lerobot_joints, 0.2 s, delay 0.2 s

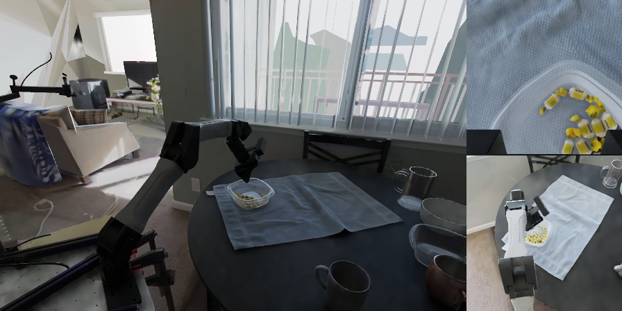R joints 23 147 139 -61 26 66, 532 184 96, 46 -28 -85, -71 -69 -16, 26. Camera 7 -527 587, 50 77 -40, 84 -54 0
{"j1.pos": 22.8, "j2.pos": 147.2, "j3.pos": 139.0, "j4.pos": -61.3, "j5.pos": 25.7, "j6.pos": 66.3, "grip.pos": 35}

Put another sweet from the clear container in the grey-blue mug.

{"j1.pos": 23.1, "j2.pos": 154.4, "j3.pos": 144.3, "j4.pos": -64.1, "j5.pos": 28.1, "j6.pos": 73.5, "grip.pos": 34}
